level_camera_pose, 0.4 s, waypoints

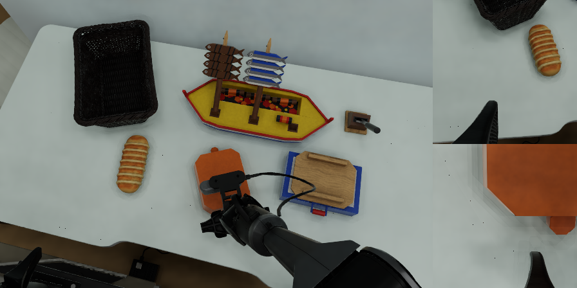R 38 778 117, -2 100 10, 97 -1 23, 44. L -313 508 41, 19 65 73, 95 5 -30, 100. Camera 823, 0 93 37, 100 0 0
R510694279498600510597499523044 L422627260519565573595505470100

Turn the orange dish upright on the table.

R509700283498600509597500523044
